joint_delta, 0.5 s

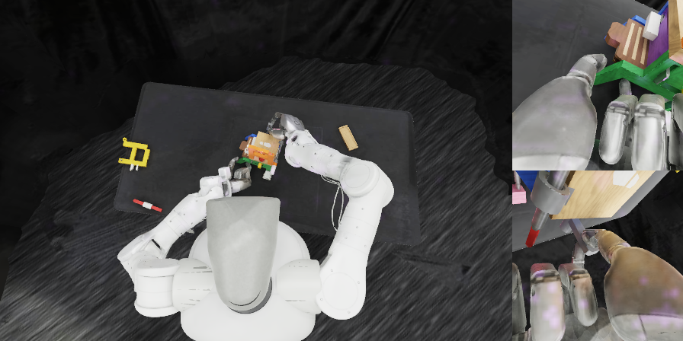R joints 92 -23 -44 74 -27 -35 -8, 591 -66 124, 25 60 -76, -91 41 2, 5, tips -38 -89 192, -39 -100 193, -24 -78 98, -3 -82 92, 18 -87 80. L joints 18 -34 42 98 90 -29 19, 464 45 52, 96 -22 -15, -26 -85 -45, 35, tips -46 71 198, -46 114 198, -25 75 101, -5 78 96, 15 80 86. Camera 42 -27 1288, 30 1 -96, 2 -100 -1

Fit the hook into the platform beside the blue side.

R500500500500500500500495t500501500i500500500r500500500 L510510495476492498486502t500500500i500500500l500500500
